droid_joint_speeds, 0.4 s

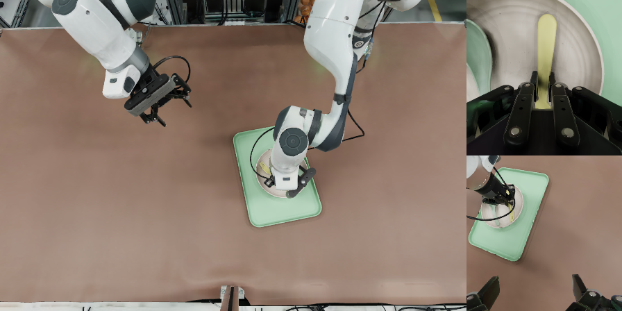R joints 17 -4 17 -125 21 142 -9, 480 -147 307, 17 37 -92, 53 -82 -23, 86. L joints -52 47 23 -91 -22 134 -66, 593 171 24, 1 3 -100, 72 -70 -2, 13. Camera 828 27 937, -34 -2 -94, 0 100 -2

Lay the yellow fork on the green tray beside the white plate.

[0.00, 0.00, 0.00, 0.00, 0.00, 0.00, 0.00, 0.00, -0.03, 0.00, 0.04, 0.00, -0.03, -0.01, 0.02, 1.00]
